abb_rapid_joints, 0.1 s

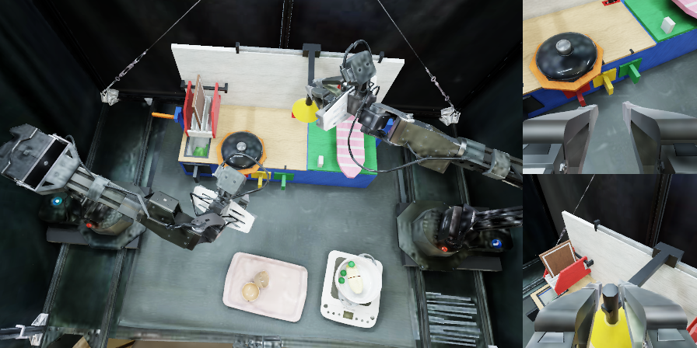R joints -19 -17 15 -50 33 58, 224 -64 400, 67 67 -32, 70 -71 -5, 15. L joints -20 -2 21 48 72 -100, 26 89 213, 65 -32 -69, -44 -90 1, 23. Camera -230 26 990, 38 1 -93, 6 -100 1
T_ROB_R: MoveAbsJ [-18.8,-17.4,14.9,-49.7,32.9,57.6], vmax, fine, tool0;
T_ROB_R: g_MoveTo 15.1;
T_ROB_L: MoveAbsJ [-19.6,-2.1,20.5,48.3,72.1,-99.8], vmax, fine, tool0;
T_ROB_L: g_MoveTo 22.9;

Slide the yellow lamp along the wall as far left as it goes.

T_ROB_R: MoveAbsJ [-15.5,-6.3,3.8,-54.9,35.2,61.7], vmax, fine, tool0;
T_ROB_R: g_MoveTo 0.0;
T_ROB_L: MoveAbsJ [-20.0,-1.7,20.5,48.4,72.4,-99.8], vmax, fine, tool0;
T_ROB_L: g_MoveTo 24.2;
